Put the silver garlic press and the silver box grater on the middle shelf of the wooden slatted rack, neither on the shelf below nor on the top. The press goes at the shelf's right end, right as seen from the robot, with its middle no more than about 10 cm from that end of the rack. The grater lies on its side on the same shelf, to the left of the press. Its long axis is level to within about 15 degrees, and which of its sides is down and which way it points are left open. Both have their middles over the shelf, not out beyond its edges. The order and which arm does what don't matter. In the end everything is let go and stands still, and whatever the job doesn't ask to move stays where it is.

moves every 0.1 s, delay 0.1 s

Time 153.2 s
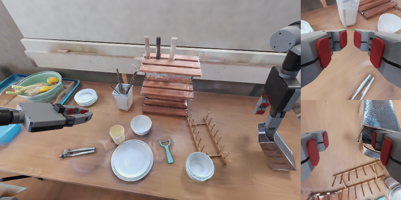C545 R635633348519598494472500404106e626549297 L428635364550565558576501435024e386610263 E500545

hold
hold
hold
hold
hold
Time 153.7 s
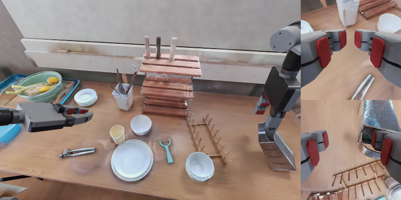C545 R635633348519598494472500404106e626549297 L428635364550565558576501435024e386610263 E500545

hold
hold
hold
hold
hold
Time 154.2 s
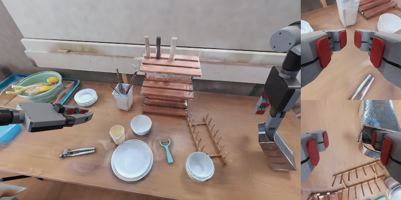C545 R635633348519598494472500404106e626549297 L428635364550565558576501435022e386610263 E500545

hold
hold
hold
hold
hold
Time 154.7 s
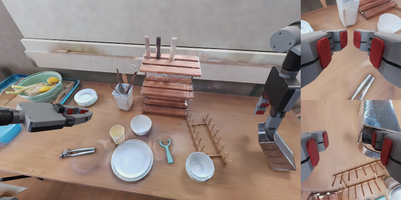C545 R635633348519598494472500404106e626549297 L428635364550565558576501435024e386610263 E500545

hold
hold
hold
hold
hold
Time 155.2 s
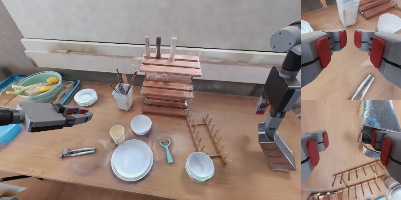C545 R635633348519598494472500404106e626549297 L428635364550565558576501435024e386610263 E500545

hold
hold
hold
hold
hold
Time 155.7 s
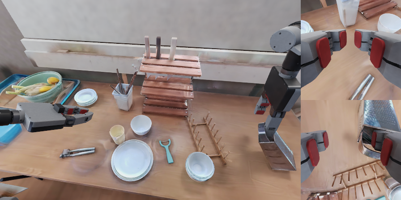C545 R635633348519598494472500404106e626549297 L428635364550565558576501435022e386610263 E500545

hold
hold
hold
hold
hold
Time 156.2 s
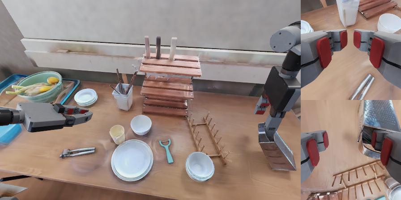C545 R635633348519598494472500404106e626549297 L428635364550565558576501435023e386610263 E500545

hold
hold
hold
hold
hold
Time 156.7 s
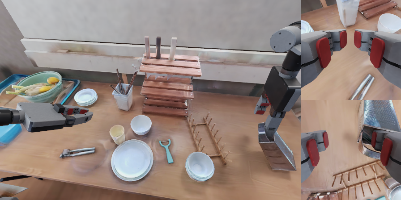C545 R635633348519598494472500404106e626549297 L428635364550565558576501435024e386610263 E500545

hold
hold
hold
hold
hold
